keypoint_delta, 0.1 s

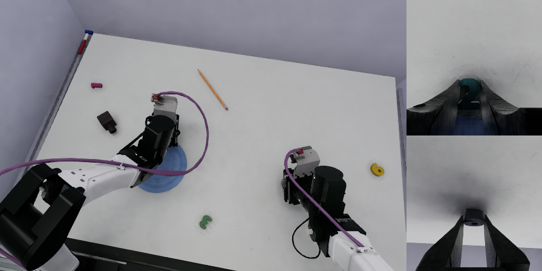R 252 760 151, -14 71 69, -98 1 -21, 26. L -101 757 326, 15 53 83, 98 1 -18, 23. Camera 779, 0 93 36, 100 0 0

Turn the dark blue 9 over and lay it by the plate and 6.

R499497500474500495526500506 L500500500512500498487500502
